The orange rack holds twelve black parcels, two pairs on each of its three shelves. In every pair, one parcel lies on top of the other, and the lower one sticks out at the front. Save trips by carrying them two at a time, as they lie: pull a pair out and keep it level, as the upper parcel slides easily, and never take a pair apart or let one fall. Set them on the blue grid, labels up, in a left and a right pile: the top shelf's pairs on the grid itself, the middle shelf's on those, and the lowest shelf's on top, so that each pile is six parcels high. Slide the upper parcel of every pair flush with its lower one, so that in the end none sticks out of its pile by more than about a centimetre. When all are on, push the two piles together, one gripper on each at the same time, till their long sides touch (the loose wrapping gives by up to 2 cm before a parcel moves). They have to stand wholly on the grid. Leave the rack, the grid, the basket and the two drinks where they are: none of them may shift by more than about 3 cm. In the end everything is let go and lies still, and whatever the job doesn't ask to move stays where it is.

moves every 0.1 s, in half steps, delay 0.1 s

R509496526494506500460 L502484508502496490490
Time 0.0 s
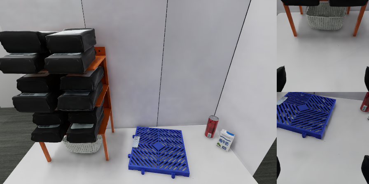C527 R566614308487548587598495518100 L419609298497553585600499504100

R516492551488514499460 L503466516505492480490
R523486575488518499469 L505452524507490474495
R526480585490520500488 L507440530511490470500
R530478589490522500500 L508438534511492470500
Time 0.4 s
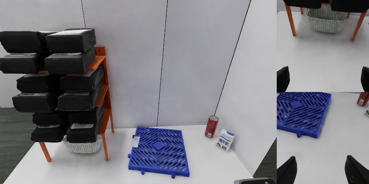C527 R569614317494556583599496510056 L419605300499552585599488509091

R521482565494514500500 L507454526509494478500
R521484565496512500500 L507454526509496478500
R525486573494512502500 L507450528509494476500
R526484585492512504500 L508440534511494470500
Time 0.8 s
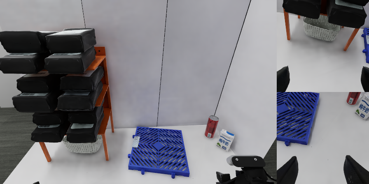C527 R572612326501560580600495502056 L420599304502549587597477511091

R517486565496508502500 L505452526509494478500
R521488565496508502500 L505452526509494478500
R525490571494510502500 L507448530509494476500
R530488585492512502500 L508440534511494470500
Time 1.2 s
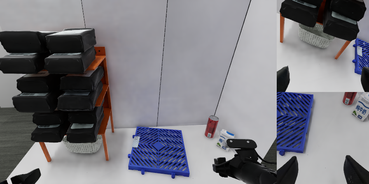C527 R575611337504564577600497497056 L421593307505545589592464513091

R523488563496510502500 L507452528509496478500
R525490563496510502500 L507452528509494478500
R529492569494510502500 L507448530509494476500
R534490584494512502500 L510438535509494472500
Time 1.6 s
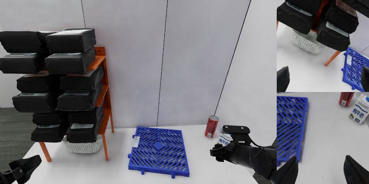C527 R579609350507568573600499492056 L422585312508541591586451515091

R527492563496510502500 L509452526507496476500
R529494563496510502500 L509450528509496478500
R531492569496510502500 L509446532509494474500
R535492578496510502500 L510438537511494470500
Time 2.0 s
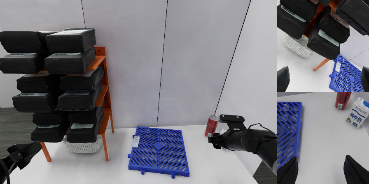C527 R583609361509571570599500487056 L424578316510537593577439516091

R526498553496508500500 L514428543512494464500
R517502525 L516420549514492461500
R510504506 L512436539511494470500
R506502502 L514434539511496468500
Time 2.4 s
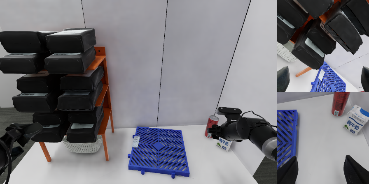C527 R586608367511572569599500484056 L425568322512529595564425515091

R506502502 L516428541512496464500
R506502502 L514438535509496468500
R504502502 L514434537510496466500
L516428543512494462500
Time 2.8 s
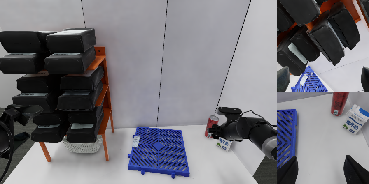C527 R586608368511572569599500484056 L427559327513523596550415514091

L514440535509496470500
L516436539511496468500
L514428541512494466500
L512438535511496472500
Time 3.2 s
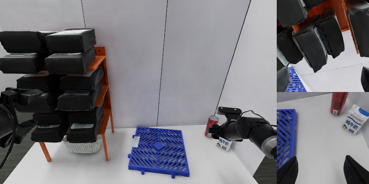C527 R586609368512572568599500483056 L429549333514516598532406511091

L514440535511496470500
L514442535511498472500
L514442535511498472500
L513456525509500482500
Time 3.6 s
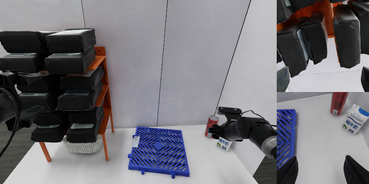C527 R586609368512572568599500483056 L430541337513510599518402508091

L511462521509500484500
L511466521507500486500
L511466521507500486500
L511470517507502488500
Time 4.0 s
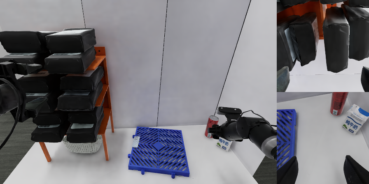C527 R586609368512572568599500483056 L431536341513506599507400505091

L511472515506502490500
L509474514506502492500
L509474514506500490500
L509476514506500492500
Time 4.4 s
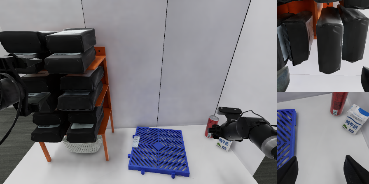C527 R586609368512572568599500483056 L432533342513504599503400503091

L507480512504500492500
L508484508
L508488506
L506490506
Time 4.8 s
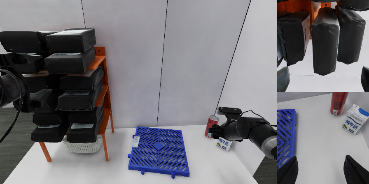C527 R586609368512572568599500483056 L432531343512502599499400502091

L506494506
L506494506
L506494504
L504494502
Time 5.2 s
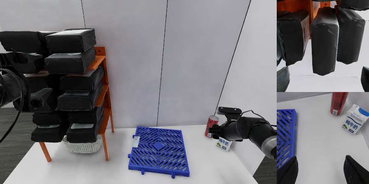C527 R586609368512572568599500483056 L433531344512502599499400502091

L502496500
hold
hold
hold
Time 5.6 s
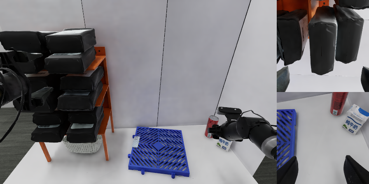C527 R586609368512572568599500483056 L433530344513501599499400501091

L505498522
L510496546500498502500
L513498571
L512502583498494500500
L507504558
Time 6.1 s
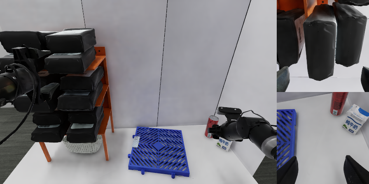C527 R586609368512572568599500483056 L435530354512501599501400501091

L505506558
L505506564500496498500
L502498548
L500500544
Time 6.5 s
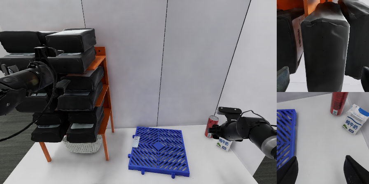C527 R586609368512572568599500483056 L438532364511503599501400503091

L496498544502494498500
L497496532
L497500526
L495498524
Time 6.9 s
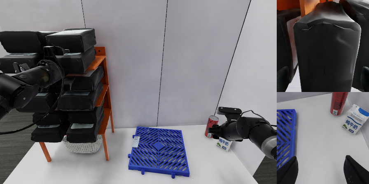C527 R586609368512572568599500483056 L438533371509503600500400503091

L495496518
L493498512
L494500504500500498489
L494498500500500498489
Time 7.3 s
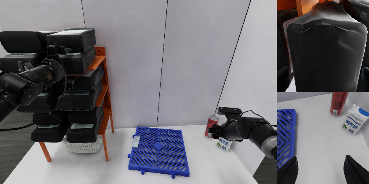C527 R586609368512572568599500483056 L438532374508502600501400502085

L496498500500500498494
L496500500
L496500500
hold
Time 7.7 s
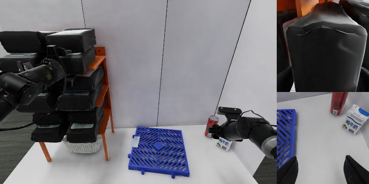C527 R586609368512572568599500483056 L438532374508502600500400502080

L498500498500500500460
L500500498500500500460
L500502500500500500460
L498508500496500500460
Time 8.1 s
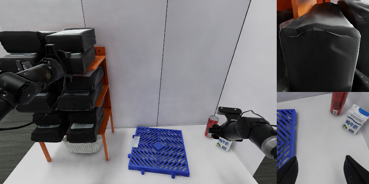C527 R586609368512572568599500483056 L438531374509501600500400501057

L498506500496500500460
L500506500498500502460
L500492498
L498476496
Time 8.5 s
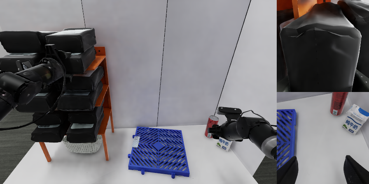C527 R586609368512572568599500483056 L438531374509501600500400501057

L496468494
L500462494502500500490
L502466494
L502470494508500500490
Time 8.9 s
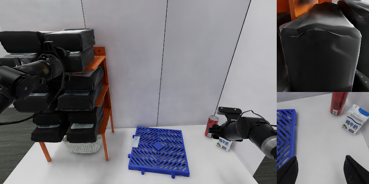C527 R586609368512572568599500483056 L437530374507505600499400505057

L504472494508502500490
L504472494510502500490
L504472494510502500490
L504474494510502500490
L504474494508502500490
L502476494508502500490
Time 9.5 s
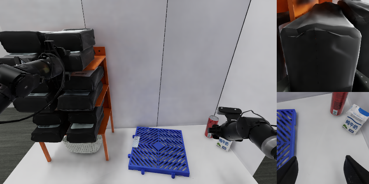C527 R586609368512572568599500483056 L437529374508505600499400505057

L500478494508502500490
L500486494506500500490
L500488496
L498492496
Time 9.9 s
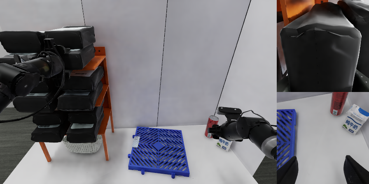C527 R586609368512572568599500483056 L438528374508503600500400503057

L498494496
L498496496
L498496496
L498498496
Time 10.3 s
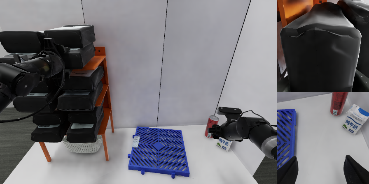C527 R586609368512572568599500483056 L438527374508503600500400503057

L498498498
hold
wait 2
L499500480
L498500464
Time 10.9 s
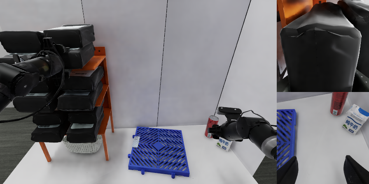C527 R586609368512572568599500483056 L437527373508502600499400502057

L516498463498508500490
L533500473496514502490
L561504483494524502490
L581504484494530502490
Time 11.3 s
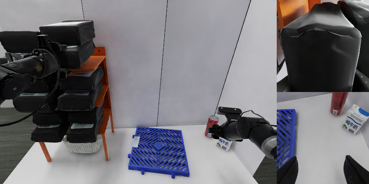C527 R586609368512572568599500483056 L440524367512500599500400500057

L571502487494526500490
L575502487496528500490
L580506492496530502490
L586510494494532502490
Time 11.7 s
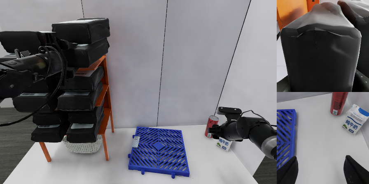C527 R586609368512572568599500483056 L451522363527500596500400500057

L594518496494534502490
L596524496496534502490
L592526498498532500490
L590536502498530500490
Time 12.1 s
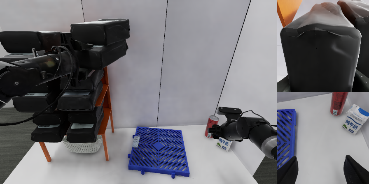C527 R586609368512572568599500483056 L466523360546501589501400500057

L590550506496528500490
L578554508496524500490
L574566511494520502490
L570572511494518502490
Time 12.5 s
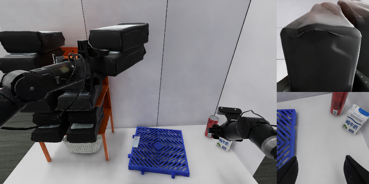C527 R586609368512572568599500483056 L476528360556500583501400500057

L564570511496516500490
L562576511496512500490
L560582511496510500490
L552574510496508500490
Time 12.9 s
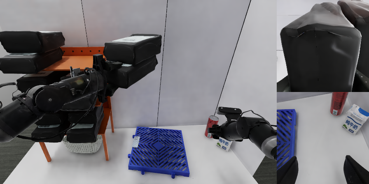C527 R586609368512572568599500483056 L486540360563501578502400500057

L550578510496506500490
L550582510494504500490
L550582510
L550588510
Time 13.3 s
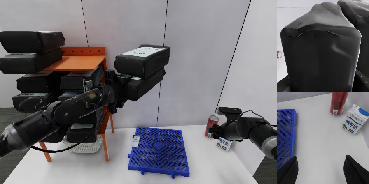C527 R586609368512572568599500483056 L494551360565502576502400501057

L550590508496498500490
L550592506
L536568506
L536568506496494500490
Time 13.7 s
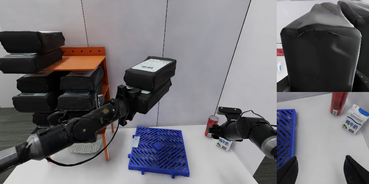C527 R586609368512572568599500483056 L501563360565502576502400502057

L538574504498492500490
L544586502498490500490
L534574504496492502490
L534576502494492502490
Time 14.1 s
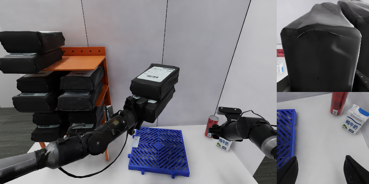C527 R586609368512572568599500483056 L506571360563501578501400501057

L538578502496490502490
L544588500496486502490
L532574499496490504490
L532578499496490504490
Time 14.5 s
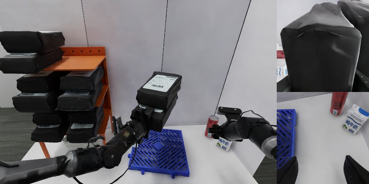C527 R586609368512572568599500483056 L513583360558501582500400501057

L536582498496488504490
L542588496498486504490
L544596494496486504490
L544596496496486504490
